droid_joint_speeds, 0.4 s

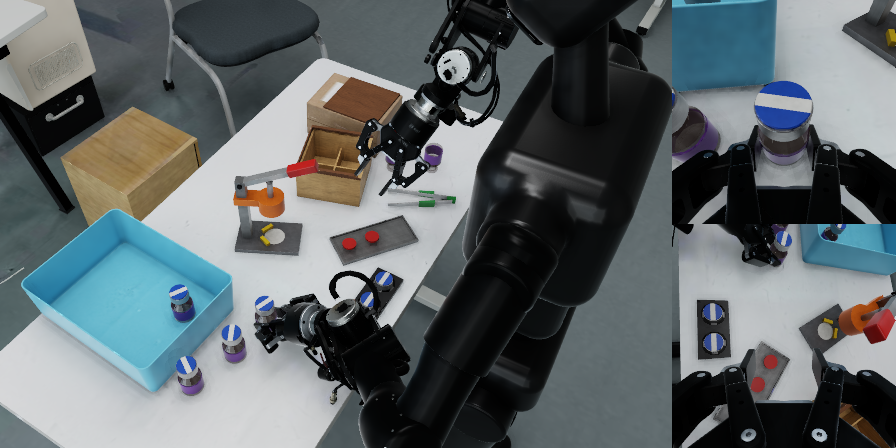R joints 120 -28 -31 121 98 -23 12, 313 -25 223, 34 44 -83, 94 -12 33, 56. L joints -11 29 -40 -96 -61 12 -34, 393 225 24, 76 -13 -64, -17 -99 -1, 42. Camera -55 756 1068, 33 -58 -75, -86 -50 1

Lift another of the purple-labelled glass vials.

[0.00, 0.00, 0.00, 0.00, 0.00, 0.00, 0.00, 0.36, -0.02, 0.12, -0.04, -0.27, -0.09, 0.13, -0.09, 1.00]
